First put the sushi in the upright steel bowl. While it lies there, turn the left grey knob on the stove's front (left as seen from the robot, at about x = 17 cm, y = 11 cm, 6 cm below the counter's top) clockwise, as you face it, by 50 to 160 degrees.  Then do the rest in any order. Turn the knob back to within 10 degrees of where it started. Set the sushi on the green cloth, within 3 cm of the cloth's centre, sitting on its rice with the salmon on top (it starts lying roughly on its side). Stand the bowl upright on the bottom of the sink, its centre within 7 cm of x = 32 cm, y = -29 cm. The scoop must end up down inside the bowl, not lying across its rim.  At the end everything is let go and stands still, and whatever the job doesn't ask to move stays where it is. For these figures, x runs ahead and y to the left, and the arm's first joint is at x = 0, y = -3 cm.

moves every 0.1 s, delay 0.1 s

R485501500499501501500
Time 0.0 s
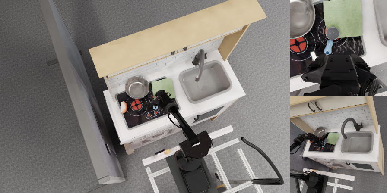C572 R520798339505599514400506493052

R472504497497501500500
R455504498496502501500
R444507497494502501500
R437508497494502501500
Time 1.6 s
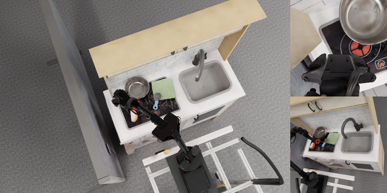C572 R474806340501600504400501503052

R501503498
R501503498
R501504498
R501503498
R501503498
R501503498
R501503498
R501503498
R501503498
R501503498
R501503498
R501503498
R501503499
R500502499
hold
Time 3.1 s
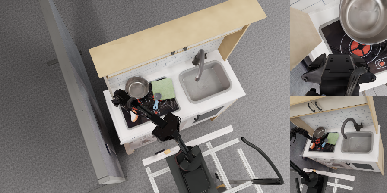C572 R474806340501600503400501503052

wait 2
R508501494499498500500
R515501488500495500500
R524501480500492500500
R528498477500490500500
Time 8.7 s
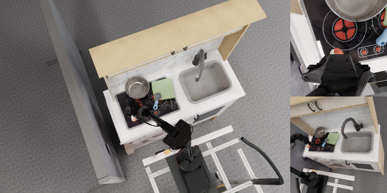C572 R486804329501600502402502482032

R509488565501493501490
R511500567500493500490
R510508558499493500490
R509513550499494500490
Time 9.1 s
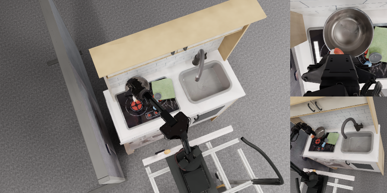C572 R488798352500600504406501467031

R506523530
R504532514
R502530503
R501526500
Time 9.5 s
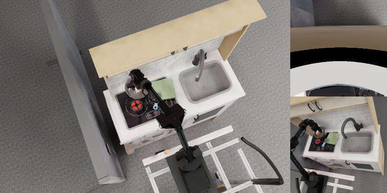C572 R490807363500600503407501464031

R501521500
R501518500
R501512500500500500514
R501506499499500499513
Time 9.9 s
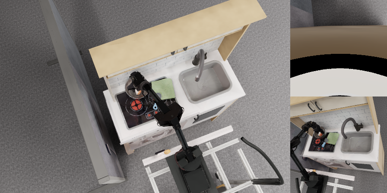C572 R490814363500600503407501464033

R501501500500500500509
hold
hold
hold
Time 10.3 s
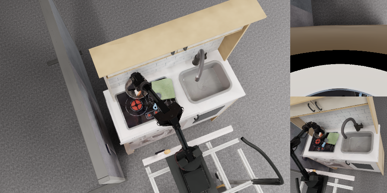C572 R490815363501600503407501464043

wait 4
R500488500
R500477500
R500463493501500501500
R500451486502500503500
R502464465503499506500
R505486445503498507500
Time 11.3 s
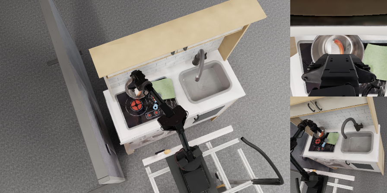C572 R492800357497600505407499464043

R507498435503497507495
R505498435504496508495
R507497437505496510494
R507497437506494511500
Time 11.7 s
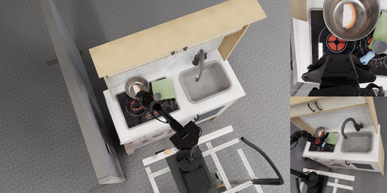C572 R494801335487599508409491459038

R507498437507492512500
R507498438508490514500
R507502439508487514494
R507505439507485515494
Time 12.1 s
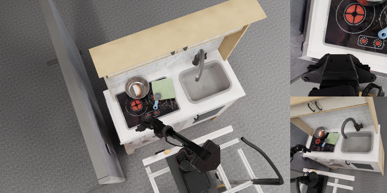C572 R497801307465592517420480444034

R505522458500495509500
R502537477494505503500
R502547492495510493500
R505552497498510486500
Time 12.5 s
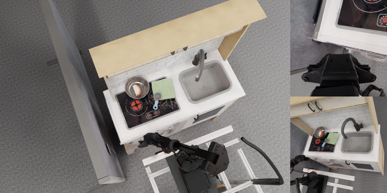C572 R497810297456588516421471446031

R502546499501507487500
R502540501503506488500
R498530504506505489500
R497524506506507491500
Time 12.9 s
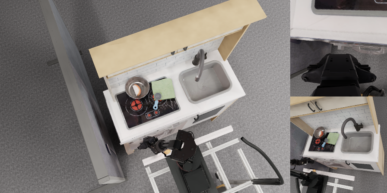C572 R499827298473594523412486455031

R495520506507507493500
R495518507507506492500
R496511503504503495500
R496504501
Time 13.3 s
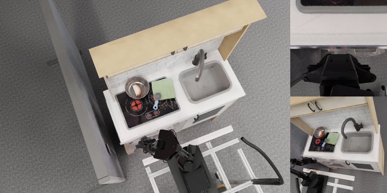C572 R498835301487593534407500464031

R497501500
R497501500
R497501500
R497500500
R498500500
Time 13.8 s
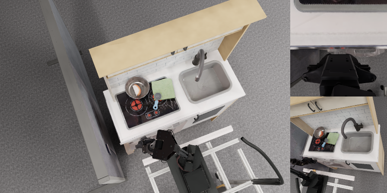C572 R498835301487593534407501464031

R497500500
R497500500
R497500500
R497500500
R497500500
R497500500
R497500500
R497500500
R497500500
R497500500
R497500500
R498500500
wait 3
R499500500500500500489
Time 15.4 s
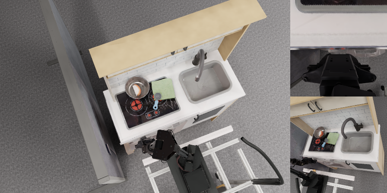C572 R498835301487593534407500464031

R499500501500500500489
R499500501500500500481
R500500500500500500486
R500500500500499500493
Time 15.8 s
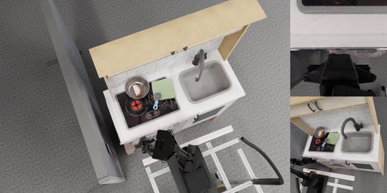C572 R497835301487593535407500464011

hold
hold
hold
R500500501498501504500
R500500501496501507500
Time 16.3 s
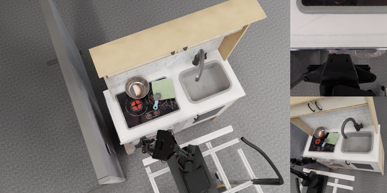C572 R497835301485593534407498464009

R501500501495501509500
R500500501496500509500
R500500501495500511500
R500500501494500513500
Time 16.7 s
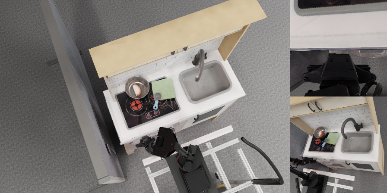C572 R497835301471592527408482464009

R501501501493500515500
R500500501492501518500
R500500501492500520500
R501500501491501521500
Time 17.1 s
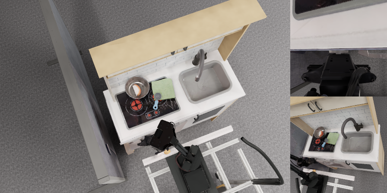C572 R497835300451585519415459467009

R501501502490502521500
R501500502490501521500
R501500502490501521500
R501500503490502522500
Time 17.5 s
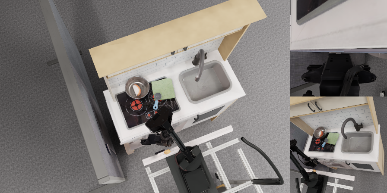C572 R496834300424565506435428475009

R501500503490502521500
R501500502491501520500
R501501502495501511500
R501501502498502503500
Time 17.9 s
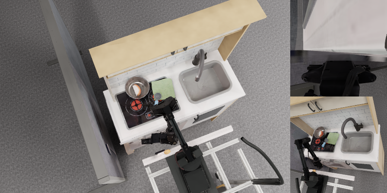C572 R496834300410544500457411484009

hold
hold
R500501500504500491500
R500502500508499482500
R499501499511498477500
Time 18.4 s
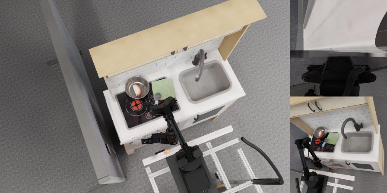C572 R496834300413550502451415482009

R500501499511499476500
R499500499512499476500
R499500499512499476500
R499499500511499476500
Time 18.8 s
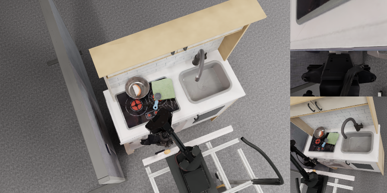C572 R497835300435575512425440471009

R499499499510498477500
R498499499509498479500
R498499498509498481500
R498500498507498484500
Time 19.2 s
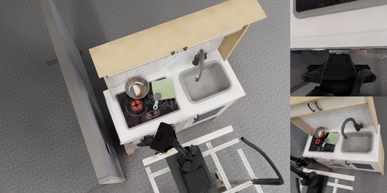C572 R497835300466590526410477464009

R498500498505499487500
R498500499504500489500
R498500499504500491500
R499500499504500491500
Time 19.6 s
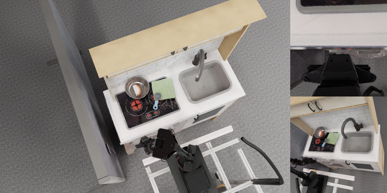C572 R497835301481593533407494462009

R499500499504500490500
R498500498501500495517
R499501499500500499517
R500501500500500500512
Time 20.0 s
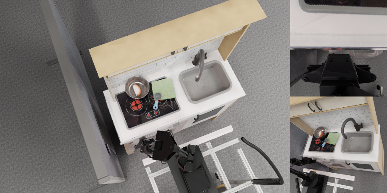C572 R497835301491593536407505463024

hold
hold
hold
hold
hold
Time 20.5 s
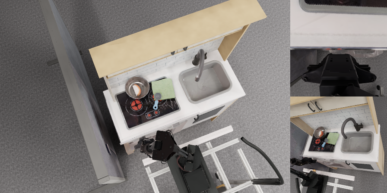C572 R497835301491593536407505463025

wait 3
R502492497496497505500
R503484494493494510500
R504479492492493511506
R506478492492494511506
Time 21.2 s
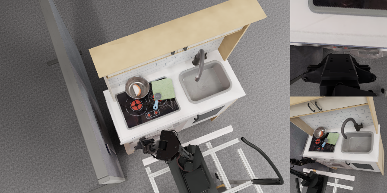C572 R497831298478593528411493455027

R504470494492493511510
R504461496494492510507
R502447500500489512514
R501438501505484513511
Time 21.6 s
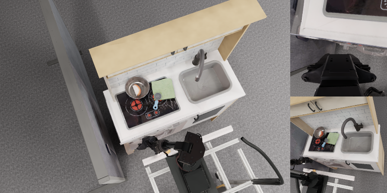C572 R497816295462591515421476443041

R498447520506494505510
R496460537505502497505
R493478554500512491500
R494492562496517488500
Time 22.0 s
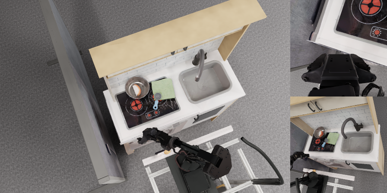C572 R497800304462591518424480438051

R495501566495517487500
R496503565495515487500
R495503565496513488500
R495503564497512489500
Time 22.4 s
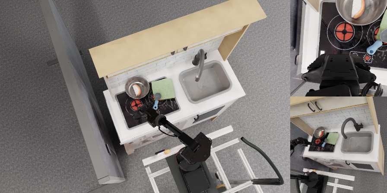C572 R494799330482596519410492456051

R495506561498508492500
R495510559499505495500
R497511545499502498500
R499510532
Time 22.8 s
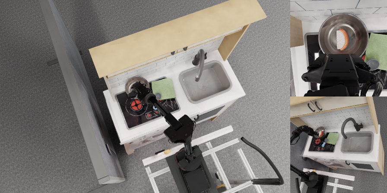C572 R491801356493598519406500466051

R501505516
R501502505
hold
hold
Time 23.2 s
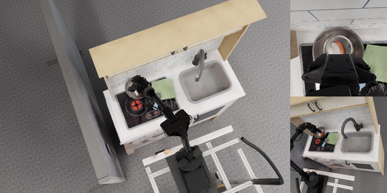C572 R491802360494598519406501467051

hold
R501507500
R500514499
R500520499
R501523499
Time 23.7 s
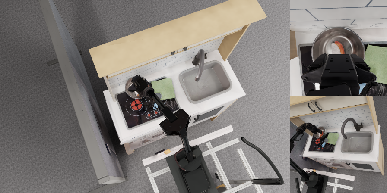C572 R490805360494598520406501466051

R501521499
R501517499
R500514501
R500514501
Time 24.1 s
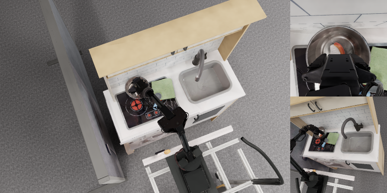C572 R490811361494598519406501466051

R500509500500500500471
R500505499500500500471
R500501499500500500483
R501501499500500500491
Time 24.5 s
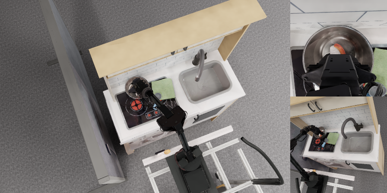C572 R490814361494598519406501466031

R500501499500500500491
R500501499500500500491
R500489499
R500477499
R503461500
R505445502
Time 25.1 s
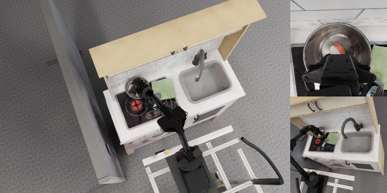C572 R491811360496599516406502466031

R507459504496516510490
R510480504490532518490
R516494504485540520490
R518498503483541519490
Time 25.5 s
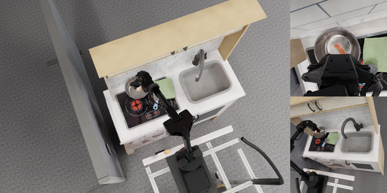C572 R494797361480597509402479501031

R519500502481540518490
R519499502480540518490
R519499502479540518490
R519500502479539518490
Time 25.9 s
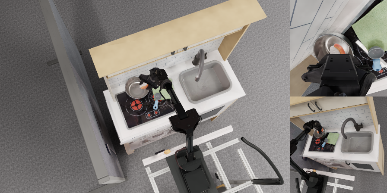C572 R500798362459591500423465553031

R519500502478538518490
R519500502476538518490
R519500503475537518490
R519500502475537518490
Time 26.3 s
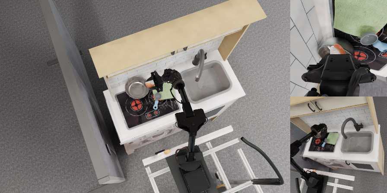C572 R507798363434575502480479596031

R519501502475536519490
R519502502474535520490
R519502502474535521490
R519502501474534521490
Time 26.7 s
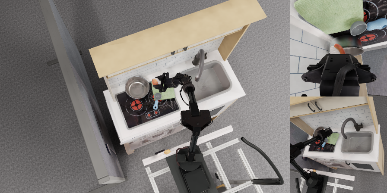C572 R513797364419556517531516594031

R517503501473533523490
R516504501472532524490
R516509500476526520490
R516512501481521517490
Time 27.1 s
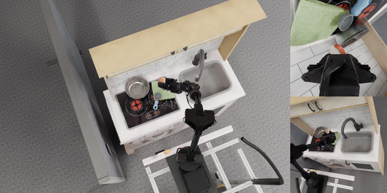C572 R518798364415540534552555565031

R510519500489512509490
R505524499496504503490
R501516498
R500507498
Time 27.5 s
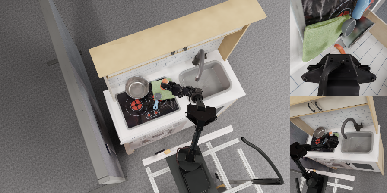C572 R521806365416536541553569549031

hold
hold
R500502499
R499505499
R500507499
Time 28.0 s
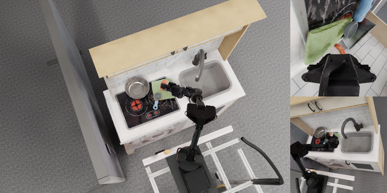C572 R521806365416535541553569549031

R500508499
R500508499
R500507499
R500508499
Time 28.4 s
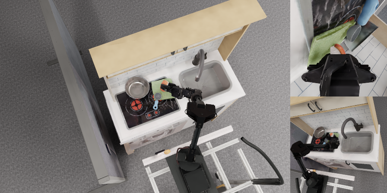C572 R521808365416534541553569550031

R500500500
R500500500500500500490
R500502500
hold
R500500499499500500514
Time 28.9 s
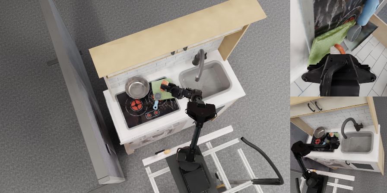C572 R521808365415533542552569550031

R500498500
R500494500500500500508
R500490500
R500492500
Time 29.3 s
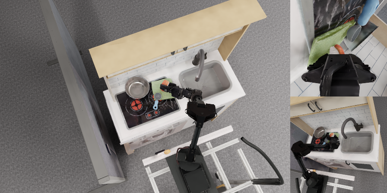C572 R521807365415533542552570549043

R500495500
hold
hold
hold
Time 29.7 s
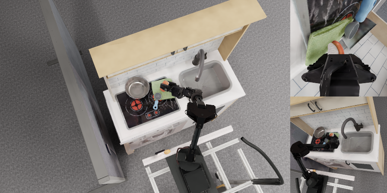C572 R521806365415533542552570550043

hold
hold
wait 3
R507497498
R514494498
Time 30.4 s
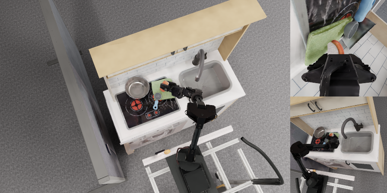C572 R521806365415533542552570550043

R518492498
R519492498
R514490494505496496500
R509491491508492491500
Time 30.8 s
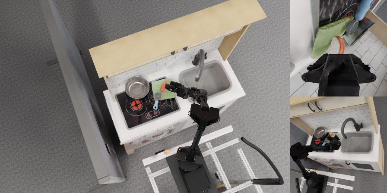C572 R529804363416536541554568550043

R498491486514482486500
R489493482518475481500
R488495486520472481500
R489496491520470482500
